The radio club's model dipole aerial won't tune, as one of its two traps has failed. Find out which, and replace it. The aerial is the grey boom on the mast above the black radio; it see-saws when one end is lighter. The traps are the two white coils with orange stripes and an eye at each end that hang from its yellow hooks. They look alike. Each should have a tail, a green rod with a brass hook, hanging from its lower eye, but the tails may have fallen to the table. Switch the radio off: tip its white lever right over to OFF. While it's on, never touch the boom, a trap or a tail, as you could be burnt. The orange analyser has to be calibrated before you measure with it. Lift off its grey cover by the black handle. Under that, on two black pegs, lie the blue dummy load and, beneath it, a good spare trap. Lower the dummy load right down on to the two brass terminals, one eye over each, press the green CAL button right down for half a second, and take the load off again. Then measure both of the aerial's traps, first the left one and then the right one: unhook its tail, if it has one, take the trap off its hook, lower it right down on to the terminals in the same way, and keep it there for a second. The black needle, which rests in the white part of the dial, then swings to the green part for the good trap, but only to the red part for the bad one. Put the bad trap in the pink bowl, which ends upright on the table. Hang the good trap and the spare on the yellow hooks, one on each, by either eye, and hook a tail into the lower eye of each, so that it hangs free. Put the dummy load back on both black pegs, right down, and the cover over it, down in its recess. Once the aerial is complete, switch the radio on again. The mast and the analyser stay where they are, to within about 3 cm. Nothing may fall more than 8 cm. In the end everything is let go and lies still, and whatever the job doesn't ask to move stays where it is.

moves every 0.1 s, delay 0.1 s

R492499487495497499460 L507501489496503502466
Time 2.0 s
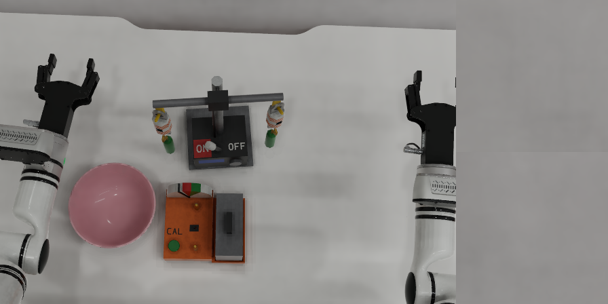C571 R583713352508487599600500491060e573683233 L434728365512509599599501487060e424681244

R484498475490495498460 L513502478491506504466
R484497467489494498460 L512502473490507505478
R482495468490494498472 L512501473490507505495
R482496468489494498485 L513502473490508505500
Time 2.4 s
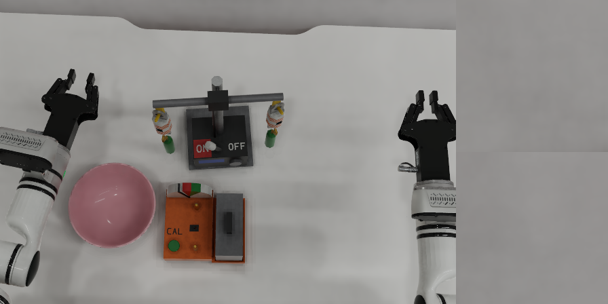C571 R575713342500502600600497500000e577681215 L440728356521523595597505477027e416681233

R482497469489494498500 L512501473491508505500
R481498470489493497500 L509501472490508506500
R479499471489493497500 L509500471490508506500
R480499473490494497500 L508499473491508505500
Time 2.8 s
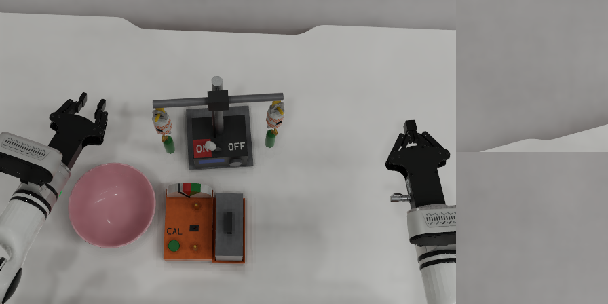C571 R567712330491518598599495510000e579677200 L445728345530538588593509465027e405676226

R477502475489494498500 L506498475491508504500
R474504476489494497500 L504497475492508505500
R475503479490495497500 L503497477493508505500
R473506482490495498500 L504497479493507504500
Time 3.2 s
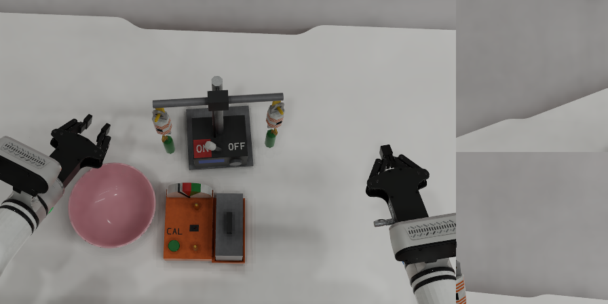C571 R556714320484534593598494519000e578674193 L448728334537549579588509453027e394667225

R470508484491495498500 L503497481493507504500
R468509484491494498500 L505496482493507504500
R481504491494497499500 L502497490496504503500
R480505494494497498500e483507502 L504497489496505503500
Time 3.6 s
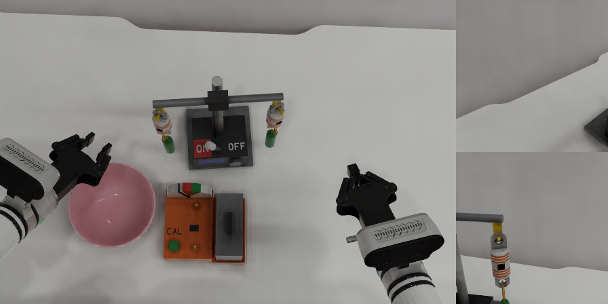C571 R545717315478545587596495527000e572675191 L449726328540558571583509445027e386657229

R473510493492496497500 L506497483493506504500
R475508495494497499500 L505496487494505503500
R474508497494498499500 L506496487494506503500
R470511496492497498500 L507496484493507504500
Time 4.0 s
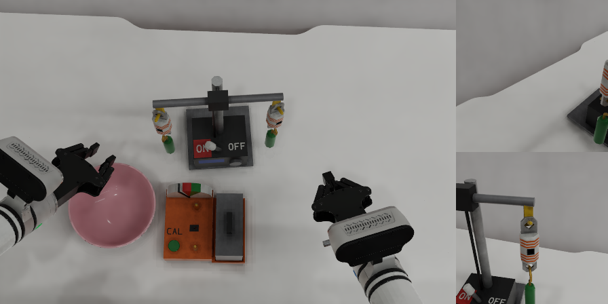C571 R536722313477555580595494531000e565678194 L451726321543566562578507438027e382650234

R467509498492497499500e487512521 L509494485493507505500
R470509500492498498500e493511525 L510495487493506505500
R473509503493498497500 L510495489493505504500
R475510506493500498500 L509495490494505503500
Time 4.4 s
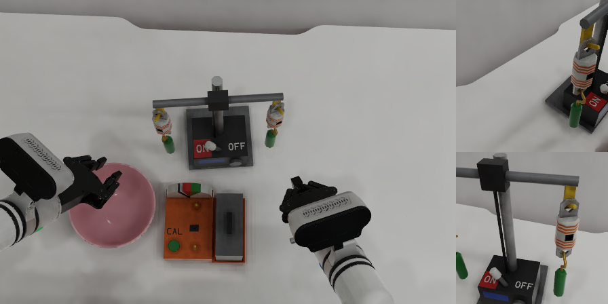C571 R524726313476565572594496534000e560683204 L455724315543575551572505431027e380641243

R478509507493500498500e509510540 L507496491494505503500
R479507506494499497500e511507542 L507497492495505504500
R483507506495499497500 L507496494496504503500e503491514
R485507505495499498500 L507497493496503502500
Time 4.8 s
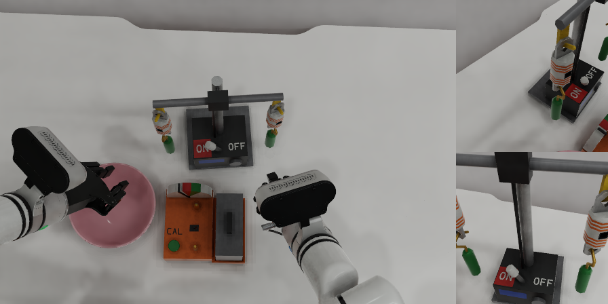C571 R516730315478572565594498534000e561686218 L458723311543580542568502426027e381634251

R487506506496501499500 L505497494496503502500
R487506507496500498500e503499533 L505497495496503503500
R488506507496500498500e502497533 L505497495497503503500
R490505507496500498500 L506497495497503502500
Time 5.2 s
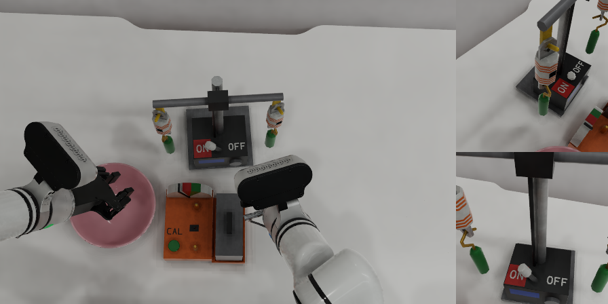C571 R510732318480577561595500532000e561686230 L460722309541584536565501424027e382631255

R491505506497501498500 L503499497
R491504505497501499500e499496523
R492503503e502495522
R498501503
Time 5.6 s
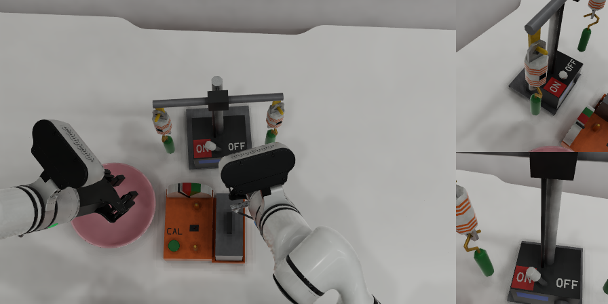C571 R507734320481580558595500531000e561684239 L461721308541585534564500423027e383630257

R498502502498500499500
R496504503e502494519
R493503503498501500500e503492523
R496502503498499498500
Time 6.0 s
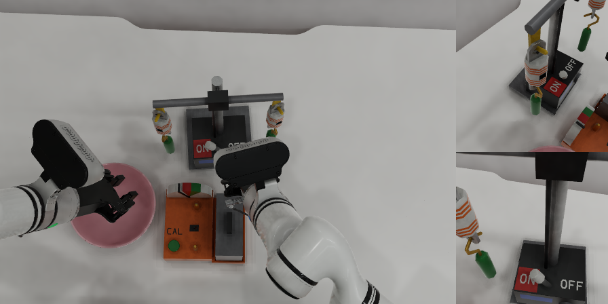C571 R505735321482581556596501530000e561683245 L461721308541585534564500423027e383630257

R498501502
hold
hold
hold
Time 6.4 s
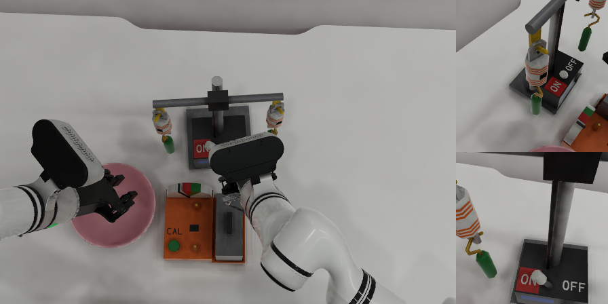C571 R505736321483582554595500530000e560681248 L461721308541585534564500423027e383630257

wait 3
R486506499504504501500
R473511499507507502500
R468513494506505502500e488492520
R473506508507503500500e487484533
R474502520509501499500
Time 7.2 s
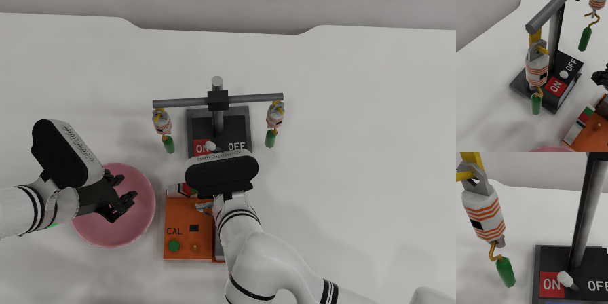C571 R494740322486576563598501520000e555679253 L461721308541585534564500423027e383630257

R473500523509501500500
R481508522505499500500
R491514524503498499500
R500512516e491487514
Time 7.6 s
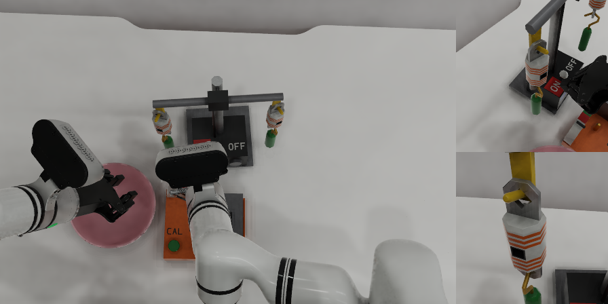C571 R486743331487571569598501518000e549672264 L461721308541585534564500423027e383630257

R506503508e502490512
R514500505
R518500504
R517501502
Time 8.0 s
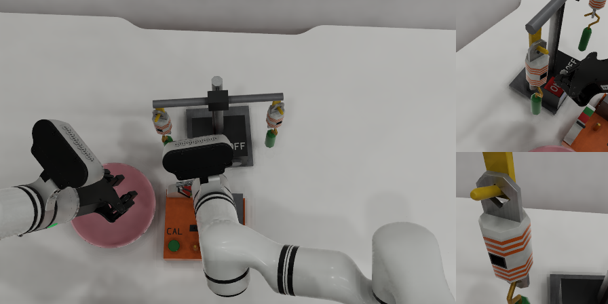C571 R489744333486571569598501520000e550669268 L461721308541585534564500423027e383630257

R516501503e510493508
R511501502e505492509
R508499503
R509499502
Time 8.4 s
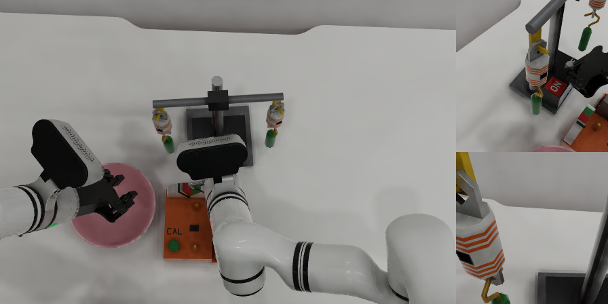C571 R493744333486571569598500520000e554667269 L461721308541585534564500423027e383630257

R511500503
R512501503
R512500503
R508500502
